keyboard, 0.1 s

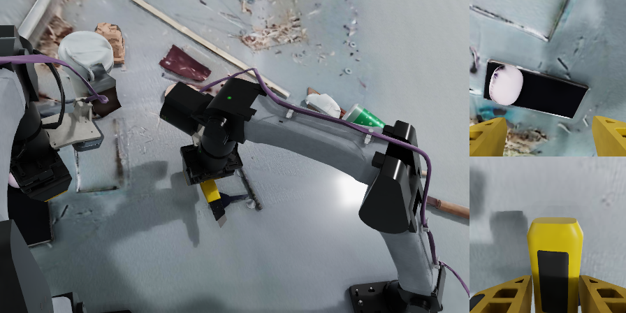R 87 650 306, -1 100 0, 94 1 35, 30. L -182 564 247, 1 100 -1, 61 -1 -79, 60. Camera 697, 20 86 47, 97 -23 0

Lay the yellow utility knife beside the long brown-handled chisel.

R> x30
